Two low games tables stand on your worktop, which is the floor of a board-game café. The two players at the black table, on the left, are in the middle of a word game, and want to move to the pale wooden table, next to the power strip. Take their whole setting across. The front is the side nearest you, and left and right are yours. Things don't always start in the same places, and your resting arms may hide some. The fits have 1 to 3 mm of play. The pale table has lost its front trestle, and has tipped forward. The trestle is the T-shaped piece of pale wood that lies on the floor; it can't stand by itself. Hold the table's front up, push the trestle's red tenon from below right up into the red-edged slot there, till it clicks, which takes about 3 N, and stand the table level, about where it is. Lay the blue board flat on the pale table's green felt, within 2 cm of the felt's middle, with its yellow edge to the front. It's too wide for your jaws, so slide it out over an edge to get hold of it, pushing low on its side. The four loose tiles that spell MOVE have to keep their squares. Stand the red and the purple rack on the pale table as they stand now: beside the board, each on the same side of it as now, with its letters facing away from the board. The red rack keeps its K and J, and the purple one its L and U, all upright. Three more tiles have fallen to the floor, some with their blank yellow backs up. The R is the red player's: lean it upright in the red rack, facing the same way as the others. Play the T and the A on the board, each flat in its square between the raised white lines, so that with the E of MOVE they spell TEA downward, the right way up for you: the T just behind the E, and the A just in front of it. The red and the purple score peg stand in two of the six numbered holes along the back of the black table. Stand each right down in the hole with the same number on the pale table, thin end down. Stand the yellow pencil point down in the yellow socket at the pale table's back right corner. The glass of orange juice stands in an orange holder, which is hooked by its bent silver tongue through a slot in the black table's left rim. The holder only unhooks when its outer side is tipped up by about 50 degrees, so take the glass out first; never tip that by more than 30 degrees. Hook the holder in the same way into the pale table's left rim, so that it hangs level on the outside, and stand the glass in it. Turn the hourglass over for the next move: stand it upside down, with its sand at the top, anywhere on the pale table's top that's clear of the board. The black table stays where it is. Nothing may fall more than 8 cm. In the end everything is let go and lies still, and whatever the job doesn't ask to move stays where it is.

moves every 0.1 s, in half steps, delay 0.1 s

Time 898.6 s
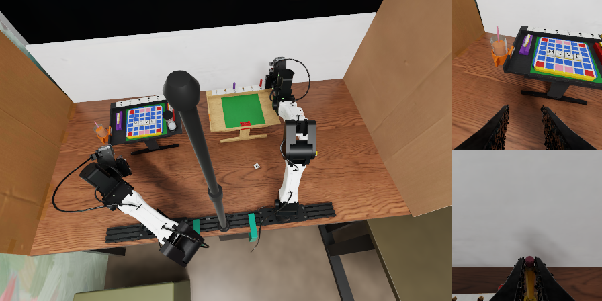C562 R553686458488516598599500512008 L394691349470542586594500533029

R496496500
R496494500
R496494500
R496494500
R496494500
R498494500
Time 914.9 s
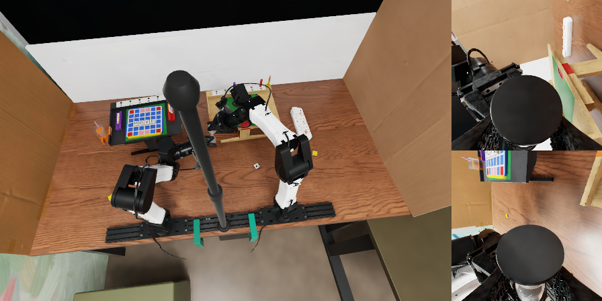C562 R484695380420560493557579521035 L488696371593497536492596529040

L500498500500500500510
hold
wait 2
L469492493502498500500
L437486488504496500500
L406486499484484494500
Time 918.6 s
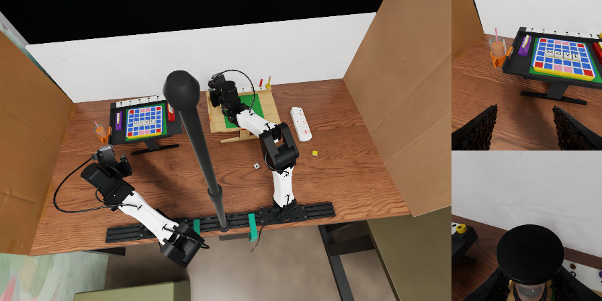C562 R485692437456529585589499546034 L394691349470541586595501532052

hold
R500514500
R500528498
R500538498500500500490
R500542500
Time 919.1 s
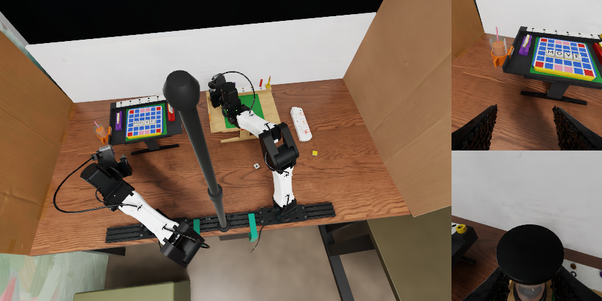C562 R485693436456527585589499546034 L394691349470541586595501532052

R498540500
R498534500
R498524500
R498516502
R500510502
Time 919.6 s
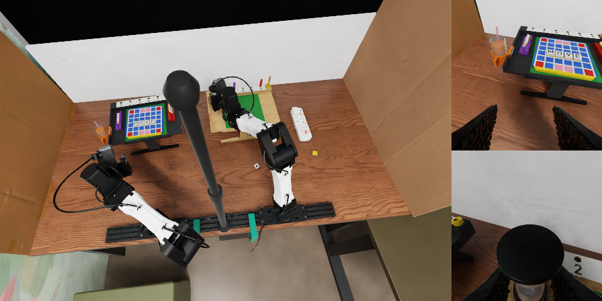C562 R485698436456528585589499546034 L394691349470541586595501533052

R500510502
R500510502
R500510502
R500508502
R500504502
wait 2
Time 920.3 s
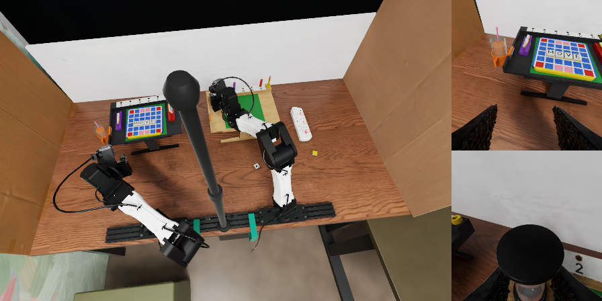C562 R485699436456528585589499546034 L394691349470541586595501533052

hold
R500502500500500500529 L498484522493510509500
R500502500500500500529 L496466542484520520500
R510474479502500502517 L482448577474532540500
R522446458504500502500 L472440598468540555500
R546432446506504503500 L466448619463546565500
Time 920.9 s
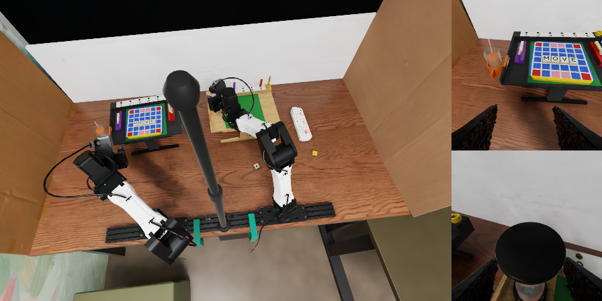C562 R486701435456530585589499546062 L392684358476546586597511521052

R564408444510506505500 L467458629463550571500
R595408455510510503500 L476478640462554575500
R620428464504512500500 L483486645466556577500
R649444473500516496500 L497506646468556575500
R656448469500514496500 L506518645469556571500
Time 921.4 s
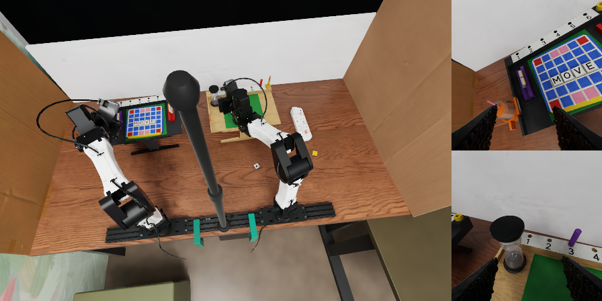C562 R501691426462530588592499540062 L387678389486559580586547481052

R651448457501510494500 L520534643471556569500
R646450448501508494500 L526542641473556568500
R639458436501508494500 L539552631476554564500
R632464427500506496500 L548558625478554562500
R625474414500508496500 L549580609477550554500
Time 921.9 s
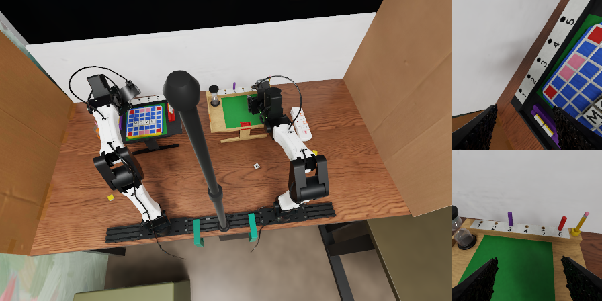C562 R535685419476535591597498526062 L393685419491568573550567444052

R618478405500508496500 L546598599475546548500
R607486394498508496500 L538594578478538540500
R602490388498508498500 L536576564482532534500
R586500380500510498500 L526556541487522525500
R577508375500510498500 L517546528492516517500
